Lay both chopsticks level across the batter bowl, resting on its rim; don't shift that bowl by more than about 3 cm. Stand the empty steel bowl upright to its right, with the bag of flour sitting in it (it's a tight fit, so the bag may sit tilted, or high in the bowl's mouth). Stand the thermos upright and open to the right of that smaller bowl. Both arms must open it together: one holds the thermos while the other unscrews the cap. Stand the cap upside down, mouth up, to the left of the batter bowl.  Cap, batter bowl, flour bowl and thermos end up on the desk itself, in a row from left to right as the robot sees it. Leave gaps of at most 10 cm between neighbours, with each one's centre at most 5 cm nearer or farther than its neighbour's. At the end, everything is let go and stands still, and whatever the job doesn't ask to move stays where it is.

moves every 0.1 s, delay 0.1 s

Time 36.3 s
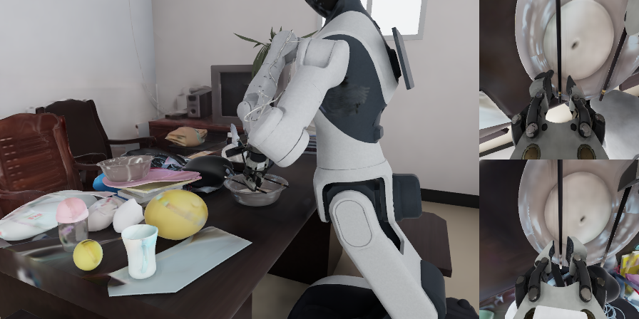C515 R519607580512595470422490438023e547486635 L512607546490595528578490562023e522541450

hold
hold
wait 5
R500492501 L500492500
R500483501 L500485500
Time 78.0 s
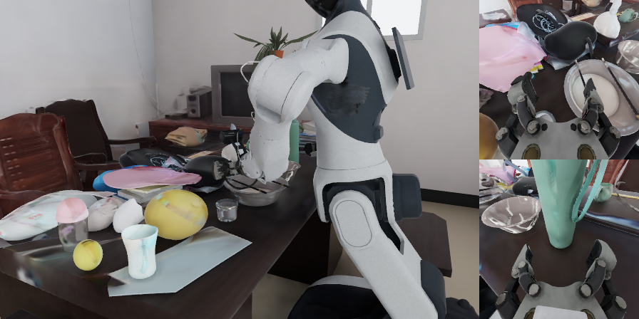C515 R577604667402518495495500600109e644514669 L488588546452531582586498550091e521513436

L500483535500505499500
L500485535499505499500
L500486536500505499500
L500487536500505499500
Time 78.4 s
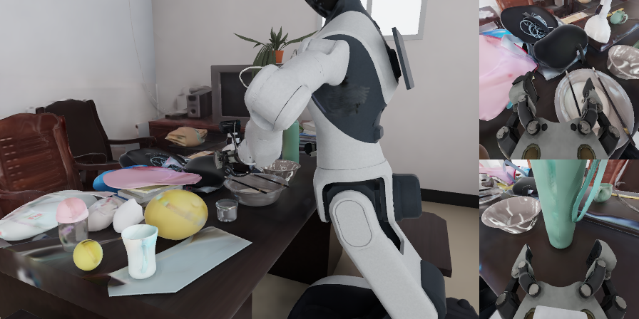C515 R577604667402518495495500600109e644514669 L489583560459535585590497544088e519519439

L500488535499505499500
L500487536500505499500e497527515
L500488536500505499500e497529517
L499490534499504499500
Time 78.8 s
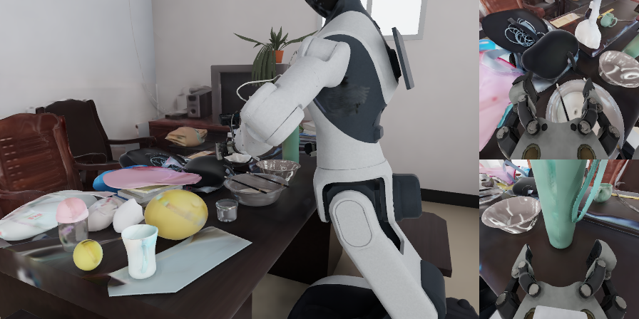C515 R577604667402518495495500600109e644514669 L490579574467538587593495537088e517529445

L500490535499504499500
L500488536500505499500
L500490535500505499500
L500491535499505498500
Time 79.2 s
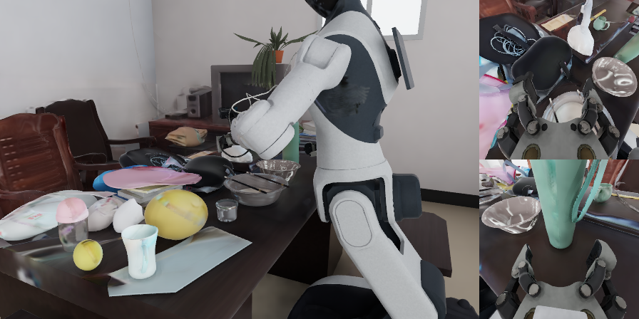C515 R577604667402518495495500600109e644514669 L491576588474540588595494531088e513538454

L501492535499505498500
L501490535499505499495
L501492535499505498495
L501491535499504498500e492514535
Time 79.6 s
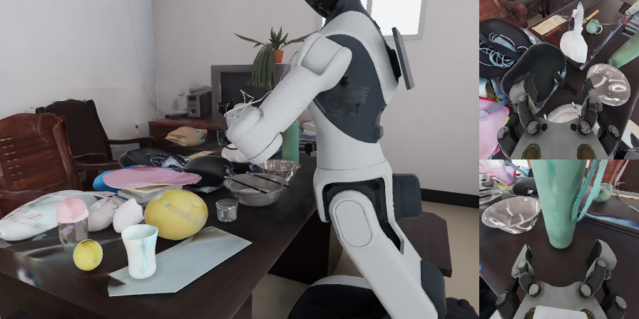C515 R577604667402518495495500600109e644514669 L491573602482543588597492524085e508544467

L501492535498504499500e493512536
L500490536499505499500
L499490535499505499500
L500492534499504498500
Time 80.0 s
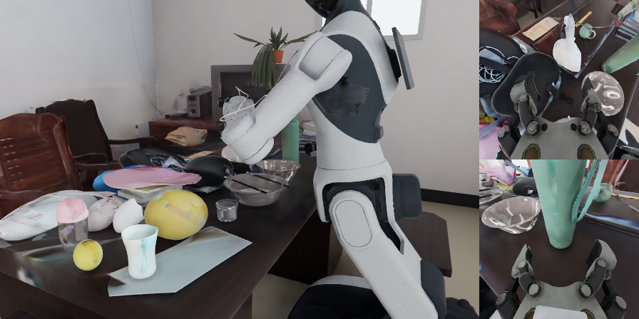C515 R577604667402518495495500600109e644514669 L492570616489546588598490518083e505548481

L502492535499504498500
L501495521
L500495518499503499500
L500497520498503499500
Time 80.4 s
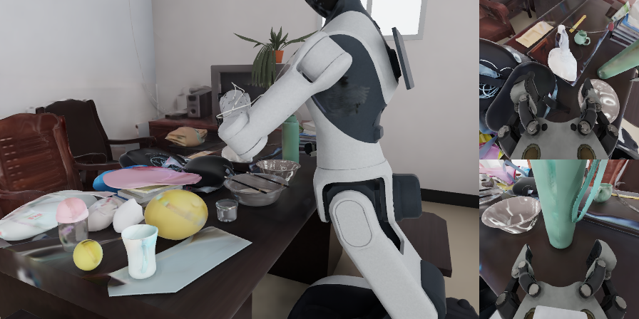C515 R577604667402518495495500600109e644514669 L493568627494547588598487513083e502548493

L500494522500503499500
L501497512
L499499509
L500499511499501500500
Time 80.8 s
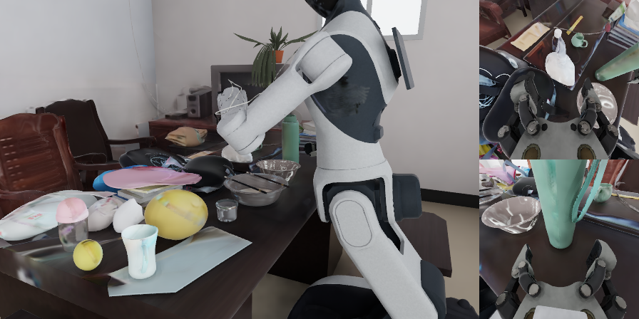C515 R577604667402518495495500600109e644514669 L493566634498548588599486510083e501547500

L501498511
L500498509499502499500
L501499507
L499498506
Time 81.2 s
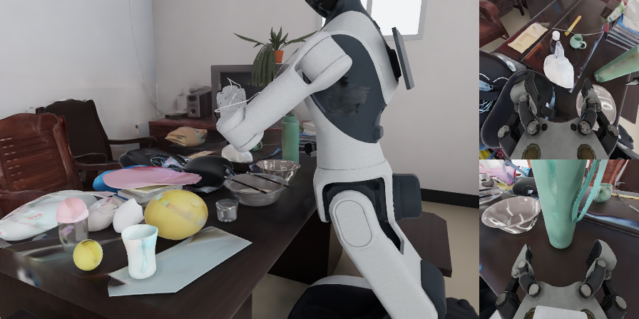C515 R577604667402518495495500600109e644514669 L493566637500549587599486508083e500546504

L500499506
L500499505
L500499505500501500500
L500500504
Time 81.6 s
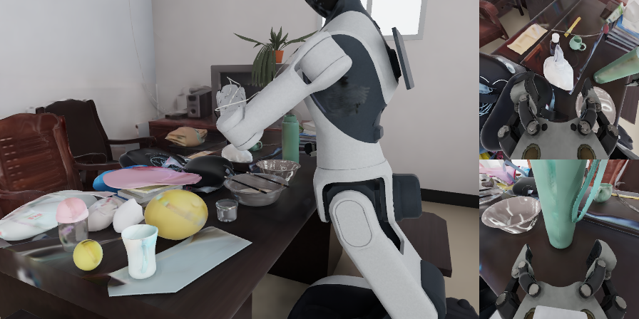C515 R577604667402518495495500600109e644514669 L493565640501549587599485508083e500546506

L500500502
hold
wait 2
L500506506500501500495
L500511511500502500495
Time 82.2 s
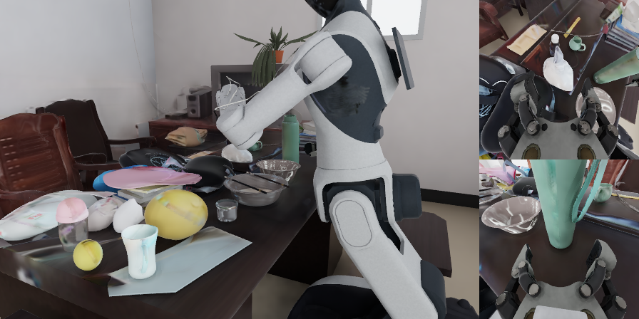C515 R577604667402518495495500600109e644514669 L493565641501549587599485507082e500545508

L499518518499503500493
L498522522499504500500
L499523524500503500494
L499523525500502500500
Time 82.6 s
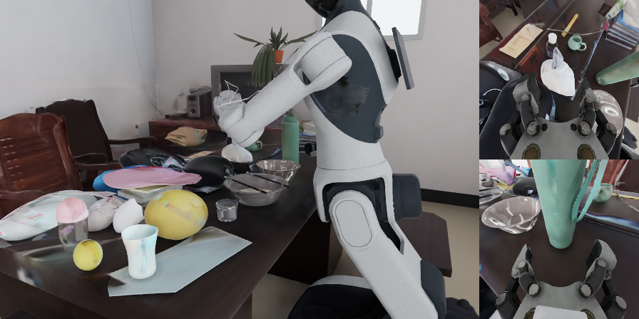C515 R577604667402518495495500600109e644514669 L493572648506549587599485502074e501545515

L500514515
L500510513
L500509517
L503511517
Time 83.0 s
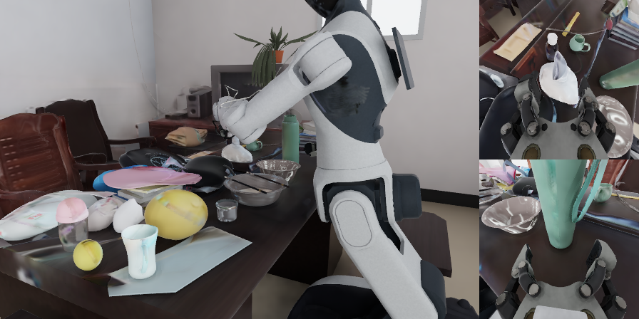C515 R577604667402518495495500600109e644514669 L493578656507549587599485500072e504544523

L501506510
L500505508500500500493
L500505509500500500493
L501506508
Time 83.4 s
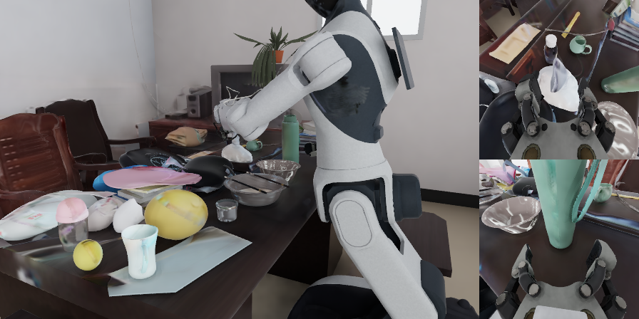C515 R577604667402518495495500600109e644514669 L494581660507549587599485500067e506543528

L500504507
L500504506
L500503506
L501503505
